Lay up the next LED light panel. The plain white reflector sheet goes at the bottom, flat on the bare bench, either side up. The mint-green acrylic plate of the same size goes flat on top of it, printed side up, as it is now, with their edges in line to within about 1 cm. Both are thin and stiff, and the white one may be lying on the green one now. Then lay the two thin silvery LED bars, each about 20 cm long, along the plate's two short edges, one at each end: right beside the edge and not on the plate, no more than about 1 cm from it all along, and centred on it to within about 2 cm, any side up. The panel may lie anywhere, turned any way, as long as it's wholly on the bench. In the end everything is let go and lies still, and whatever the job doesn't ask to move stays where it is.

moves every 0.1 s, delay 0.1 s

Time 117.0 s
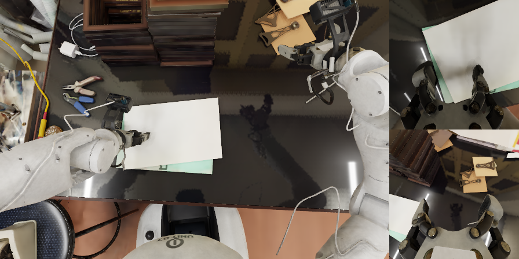C579 R567639335470558575594503535121e611649230 L454694286518591536597490477085e399580227

L513500498
L511500498
L510500499
L509500499
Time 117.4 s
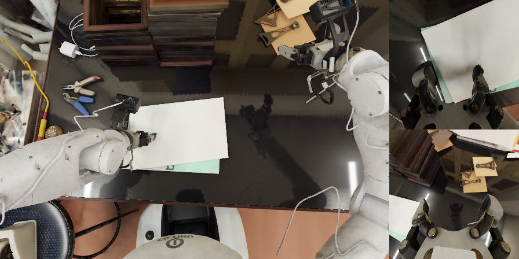C579 R567639335470558575594503535121e611649230 L458694286518591536597490476086e401581229

L508500499
L504497499
L500494499
L499495499
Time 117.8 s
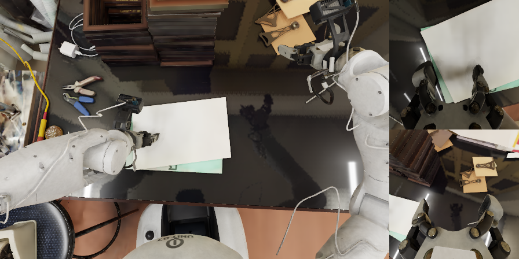C579 R567639335470558575594503535121e611649230 L460694285519591536597490476085e402581229

L500497501
hold
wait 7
L500499506500497500500
L500499512500495500500
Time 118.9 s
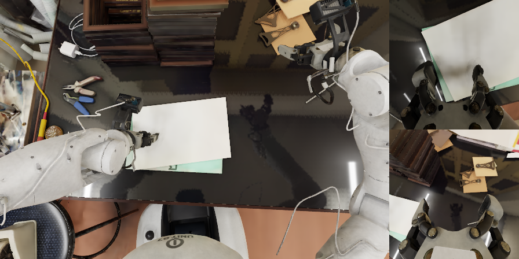C579 R567639335470558575594503535121e611649230 L460693286519591536597489477085e402580229

L501500516500494500500
L501501516500494500500
L501501515500494500500
L500501514500494500500
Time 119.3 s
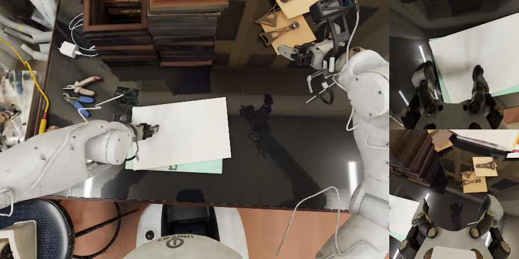C579 R567639335470558575594503535121e611649230 L460692291516591537598489485085e404581231

L503501509
L506502504
L508502501
L508501501500501500500
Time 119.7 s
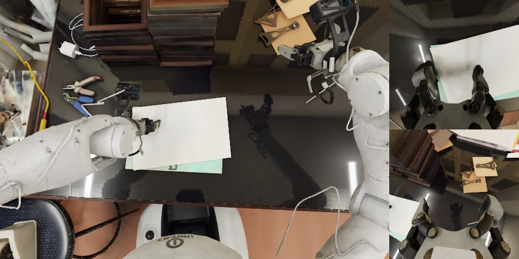C579 R567639335470558575594503535121e611649230 L461693294514591538599489489085e406583233

L509500502
L510501502500502500500
L514501501
L517501501500503500500
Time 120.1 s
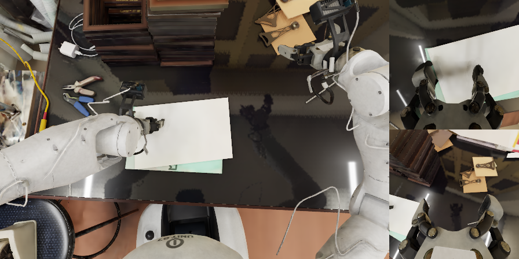C579 R567639335470558575594503535121e611649230 L465693295515591538599490487085e408583234

L519501501500503500500
L519501502500503500500
L519501502499503500500
L519501502499503500500
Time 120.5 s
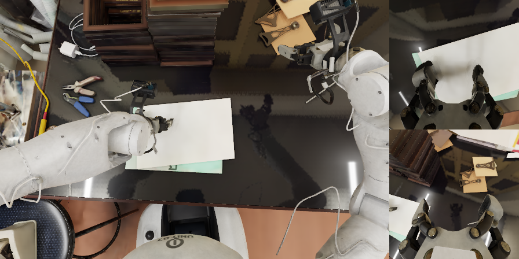C579 R567639335470558575594503535121e611649230 L472693296516591538598490483085e413583237

L520501501500503499500
L520501501500503499500
L519501501500503500500
L519501501500503500500
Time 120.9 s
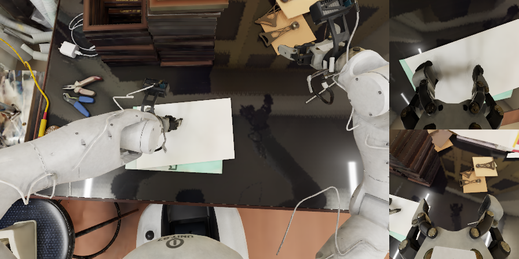C579 R567639335470558575594503535121e611649230 L479692297518591537597490479085e417584239

L520501500500503500500
L519501500499503500500
L512501499
L510501500500501499500
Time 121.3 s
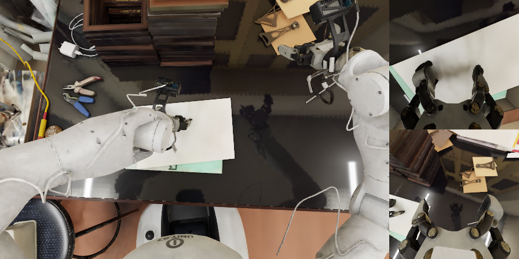C579 R567639335470558575594503535121e611649230 L486693297519591536596490475085e422585241

L510501500500501499500
L511501500500502500500
L509501500
L506501499
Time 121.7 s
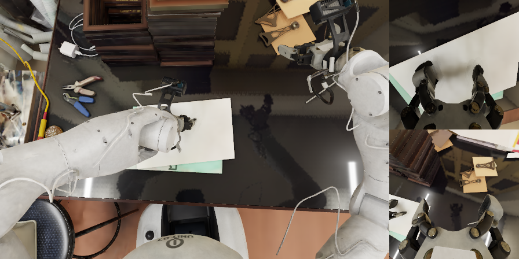C579 R567639335470558575594503535121e611649230 L490692297520591536596490473085e424586241

L505501499
L506501500500501500500
L508501500
L507501500
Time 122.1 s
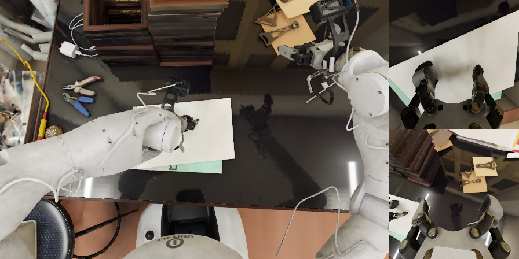C579 R567639335470558575594503535121e611649230 L492692297520591536595490472085e426586242

L504501499
hold
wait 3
L492496499
L483491499499499499500
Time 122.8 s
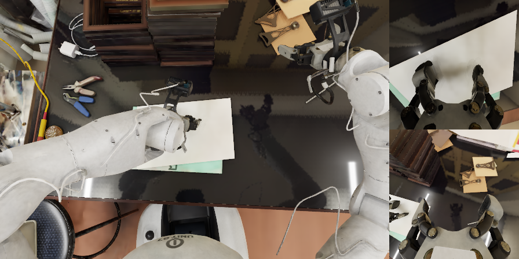C579 R567639335470558575594503535121e611649230 L493692297521591535595490471085e426586242

L471492499500496500500
L464496499501494500500
L473499498500496500500
L472499498500496501500
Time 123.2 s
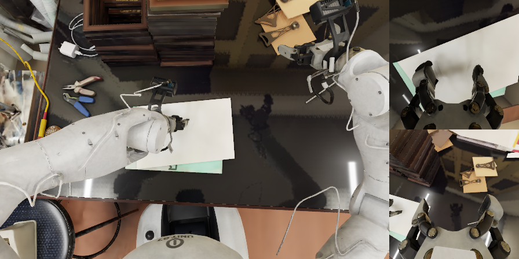C579 R567639335470558575594503535121e611649230 L482690296519591536597489477085e419584239

L468499497500495501500
L472499498500495500500
L473500498501495500500
L468500498501495500500
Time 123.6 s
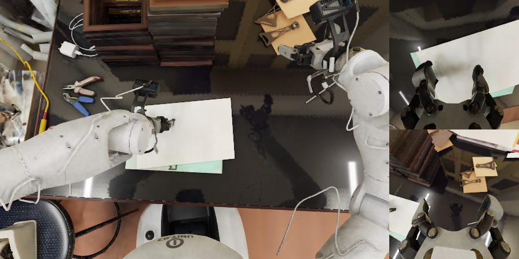C579 R567639335470558575594503535121e611649230 L472690295517592537598489483085e412582236

L475505498500496501500
L487509499
L497508499
L499506499
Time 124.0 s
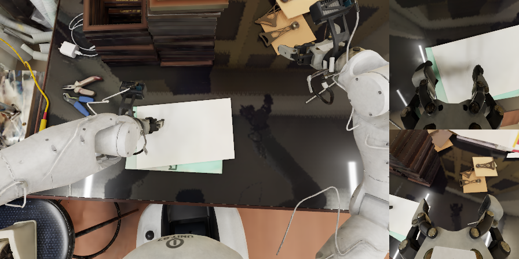C579 R567639335470558575594503535121e611649230 L464692295514591538599490487085e408582234

L504502500
L507501501
L508501500
L508501500
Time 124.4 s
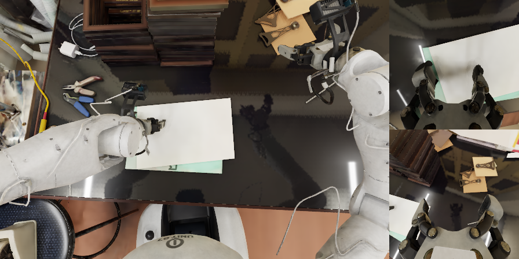C579 R567639335470558575594503535121e611649230 L465693295514591538599490487085e409583235

L509501500500501500500
L510501500
L513501501500502499500
L516501501500503499500
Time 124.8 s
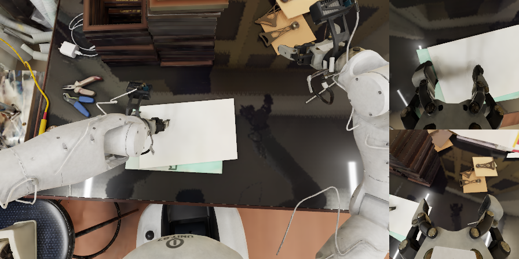C579 R567639335470558575594503535121e611649230 L469693295515591538599490486085e411583236

L519501501500503500500
L520502500499503500500
L520502500499504500500
L520501500500504500500
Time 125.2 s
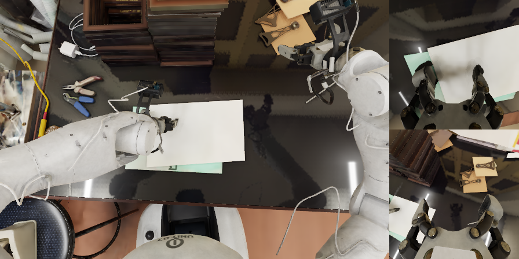C579 R567639335470558575594503535121e611649230 L476693296516591537598490483085e415584238

L520501499500503500500
L520501499499503500500
L520502500499503500500
L521501500500503499500
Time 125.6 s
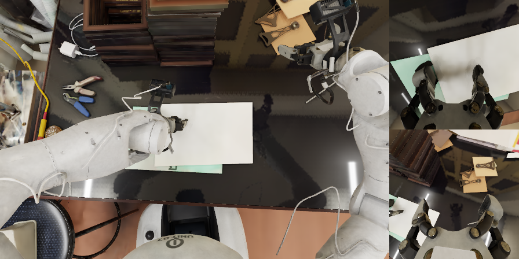C579 R567639335470558575594503535121e611649230 L483693296517591537597490478086e420585240

L521501499500504499500
L520502498499504500500
L512502498
L510501498
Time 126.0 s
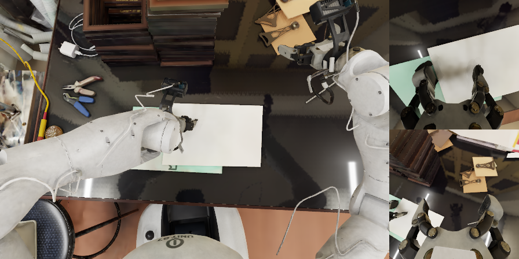C579 R567639335470558575594503535121e611649230 L491693297519591536596490474086e425586242

L511501498500502500500
L512502498
L509502499
L508502498
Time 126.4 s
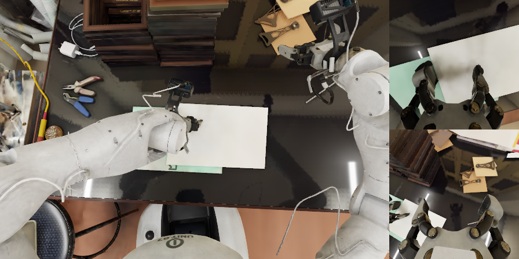C579 R567639335470558575594503535121e611649230 L495693297520591536596490472086e428587242

L507502498499502500500
L507501498
L507501498
L506502498
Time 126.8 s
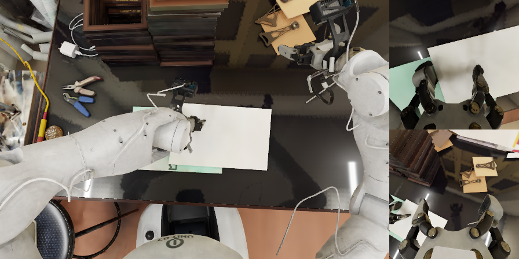C579 R567639335470558575594503535121e611649230 L497693297520591535595490471085e430587243

L503502498
L501502498
L501501498
L501501498
L501502498
L500502499
L500501499
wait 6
L508501498500501500500
L515501497500502500500
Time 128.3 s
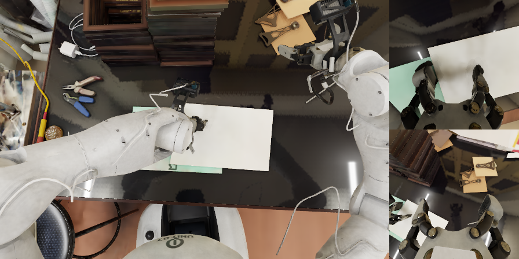C579 R567639335470558575594503535121e611649230 L499693297520591535595490471085e431588243

L520501496499503500500
L522501495499503500500
L524501495
L524501496500502499500
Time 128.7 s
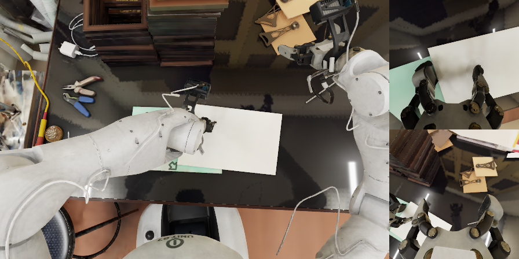C579 R567639335470558575594503535121e611649230 L506693295521591534594490468086e436589244

L523502496500503499500
L500500500500500500500
L500500500
L491501502
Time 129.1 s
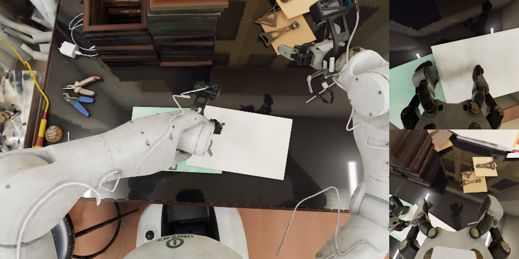C579 R567639335470558575594503535121e611649230 L511693295523591534594489466085e439590244

L491500503
L491500502
L493501502
L496500501
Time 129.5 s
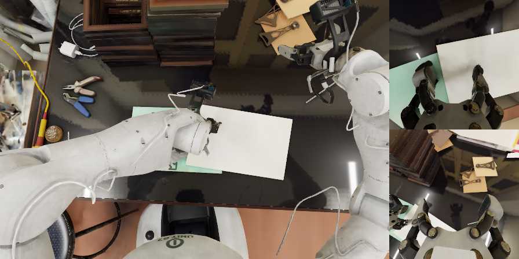C579 R567639335470558575594503535121e611649230 L509693295523591534594489467085e437589244

L494491501
L492482502
L493477504
L495477504
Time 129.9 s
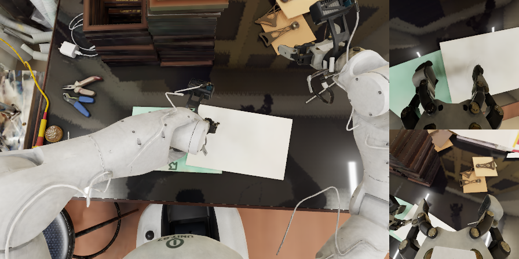C579 R567639335470558575594503535121e611649230 L507690294522592533594489467085e436587243

L497486503
L499493503
L500497502
L500497502
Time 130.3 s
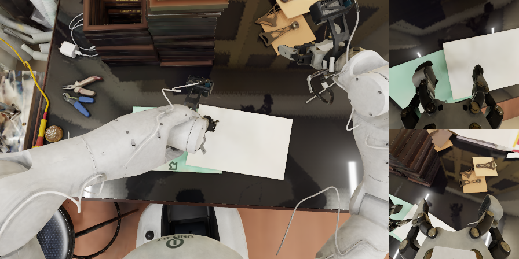C579 R567639335470558575594503535121e611649230 L507686295522592533594489467085e435585241

L499497502
L499497502
L500498501
hold
hold
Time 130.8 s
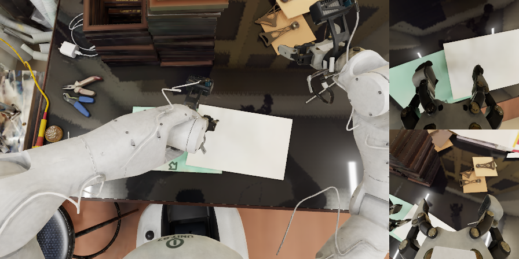C579 R567639335470558575594503535121e611649230 L506685295522591534594490467085e435585241

hold
L503506500500502500500
L507512499500504500500
L508517497500504500500
L507517497500503500500
L505514498
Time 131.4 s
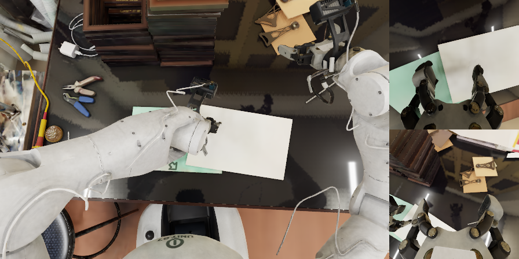C579 R567639335470558575594503535121e611649230 L509689294524591533592490463085e437586242

L504511500
L504507500
L503504500
L503502500
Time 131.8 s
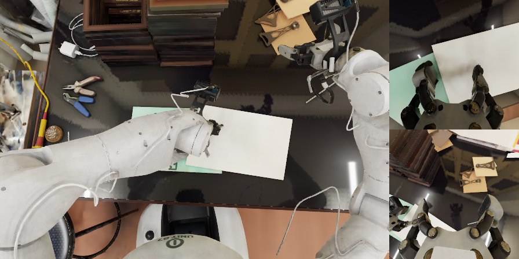C579 R567639335470558575594503535121e611649230 L511693294524591533592490462085e439589244

L504502500
L506501499
L508501499
L510501499500501500500
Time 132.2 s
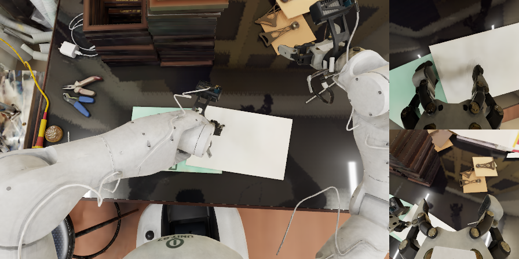C579 R567639335470558575594503535121e611649230 L512693294524591533592490462085e440589244

L510501498
L512501497
L514501497499501499500
L516502496499502499500
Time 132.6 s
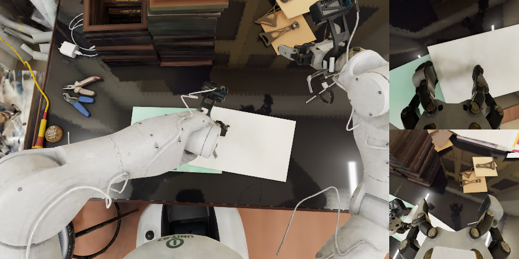C579 R567639335470558575594503535121e611649230 L516693293524591533592490461085e443590244

L517502496
L518501496
L517501496500502500500e507511504
L517502496e505512504
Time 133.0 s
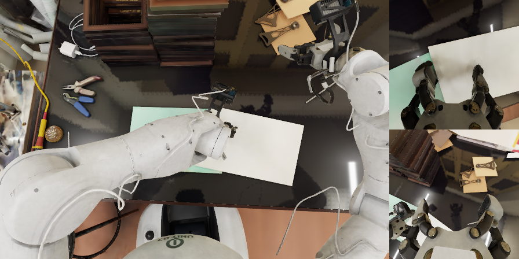C579 R567639335470558575594503535121e611649230 L523693292525591533591490459085e447592244

L518502494
L517501494499502500500
L517502495
L517501496
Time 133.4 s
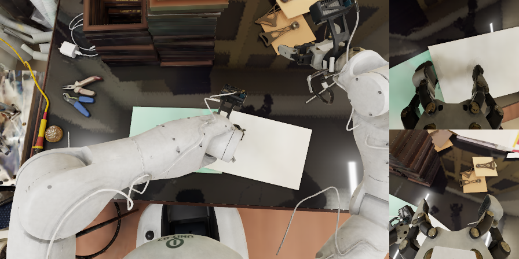C579 R567639335470558575594503535121e611649230 L529693291525591532590490457085e450595245

L517501495500501499500e506512503
L516502495499502499500e504513504
L516502495
L513502496
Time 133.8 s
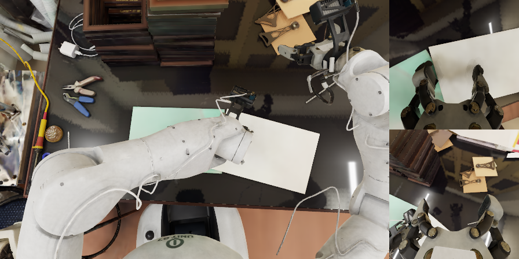C579 R567639335470558575594503535121e611649230 L535693290526591532589490456085e453598245

L511503496
L509503496500501500500
L509503496e502511503
L509502497e501512504
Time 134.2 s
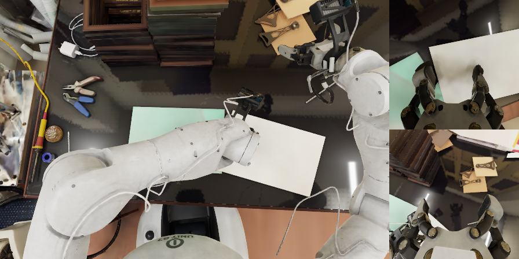C579 R567639335470558575594503535121e611649230 L539693289526591532589490455085e456600245

L510503496
L509502497499501500500
L509502496
L509502497
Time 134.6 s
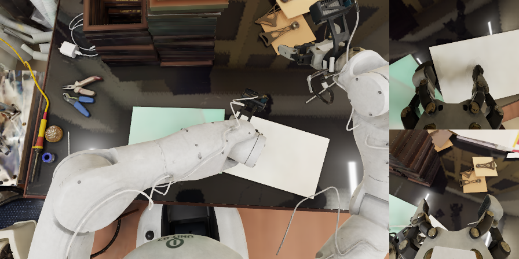C579 R567639335470558575594503535121e611649230 L542694288526591531588490454085e458603245

L509501497
L509501496499501500500e503508501
L509502496e502509502
L509502497499501499500
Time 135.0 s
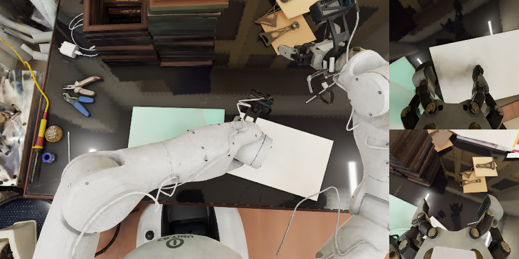C579 R567639335470558575594503535121e611649230 L546694287526591531588490453085e460604245

L509501497
L504499497
L499496499
L491488502
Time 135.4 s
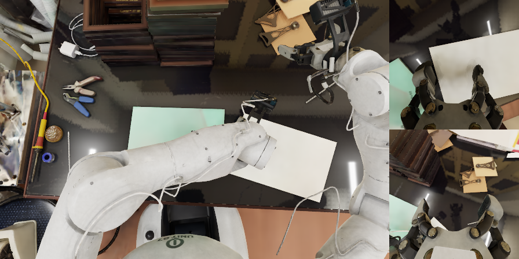C579 R567639335470558575594503535121e611649230 L548694286527591530587490452085e461605245

L486481504
L477481506500505500500
L471484507500511500500
L476490507501508500500
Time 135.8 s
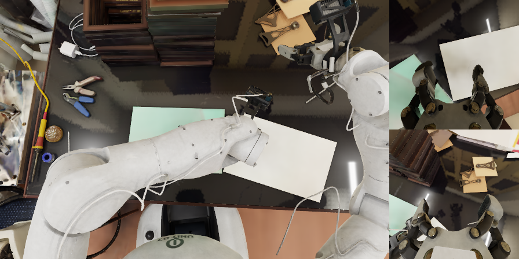C579 R567639335470558575594503535121e611649230 L541687287529591528584489448085e454600245

L476497506500511500500
L473501505500518500500
L465502511500518501500
L465502509500518501500
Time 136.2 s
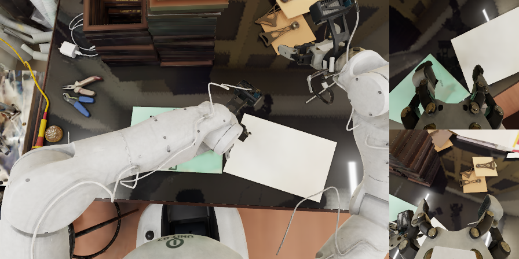C579 R567639335470558575594503535121e611649230 L531685290535591522571489431085e444596246

L465502509500519501500
L465501509500519501500
L466501510500518500500
L466501511500518500500
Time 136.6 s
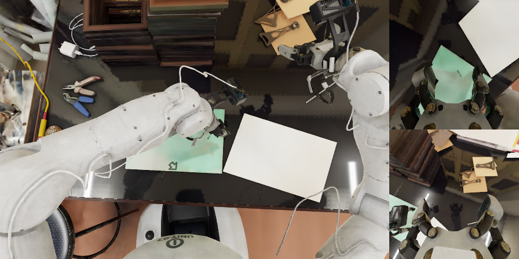C579 R567639335470558575594503535121e611649230 L518685293539591511548490413085e434595246

L465502510500518500500
L465503510500518500500
L467503510500518501500
L471502509499516500500
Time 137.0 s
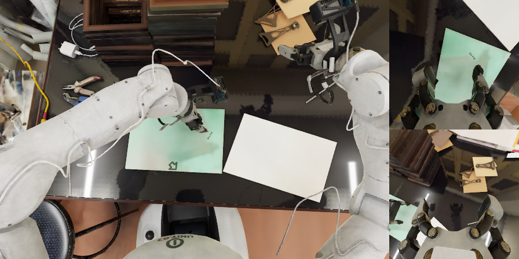C579 R567639335470558575594503535121e611649230 L505685296541591499521490403085e427596247

L480502507499510500500
L483502506500508500500
L485502504500509500500
L486502505500507500500
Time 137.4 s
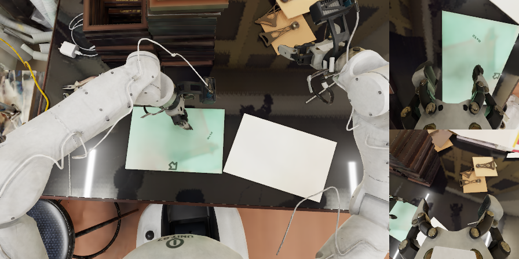C579 R567639335470558575594503535121e611649230 L497685298540592492504490401085e424599247

L488502504500505500500
L491501503500504500500
L494503502500503500500e493511502
L496506501e493513503
